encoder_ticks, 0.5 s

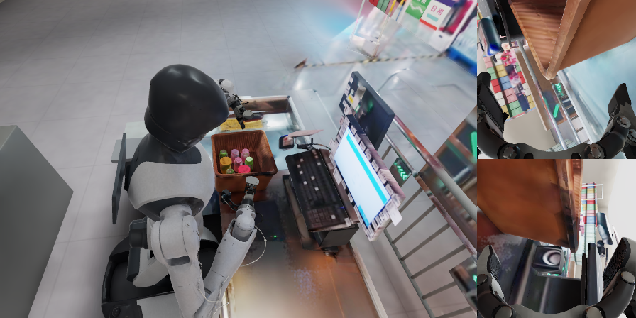R joints -76 -56 44 -120 -149 -20 -16, 301 88 163, 31 93 -18, 18 13 97, 121. L joints 84 -10 -79 -62 119 17 84, 366 486 195, 38 -80 -47, -19 43 -88, 121. Camera 123 -588 1138, 12 65 -75, 99 -17 0
1182,1416,2547,681,351,1815,1863,121,3008,1939,1151,1341,3407,2242,2998,121

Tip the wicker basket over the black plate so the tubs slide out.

1203,1409,2525,692,330,1820,1851,121,3009,1948,1189,1321,3432,2319,2998,121
